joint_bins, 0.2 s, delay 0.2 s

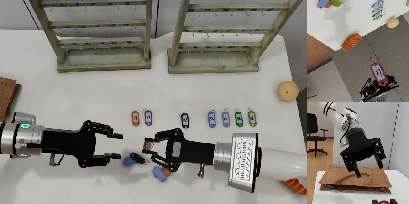R joints 6 91 -114 -93 122 54 -97, 287 -18 253, 20 95 -23, 98 -18 10, 21. L joints -25 -78 128 71 -153 -68 -42, 279 51 290, -5 -97 -22, 89 -14 43, 36. Camera 151 3 866, 36 -5 -93, -2 -100 4

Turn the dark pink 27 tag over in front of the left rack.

127 134 133 136 134 138 113 64 129 126 129 128 125 128 124 149
